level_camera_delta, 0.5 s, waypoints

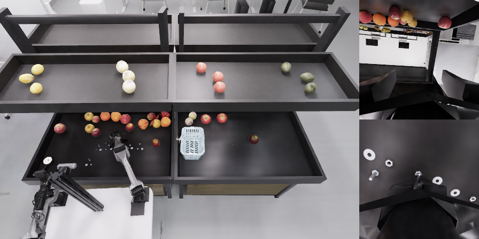R -527 1579 870, -5 100 8, -87 -1 -49, 3. L -902 1351 590, -12 15 98, -99 9 -13, 86. Camera 1627, 0 80 60, 100 0 0

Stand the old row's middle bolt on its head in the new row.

R515515403502491501497 L500500500
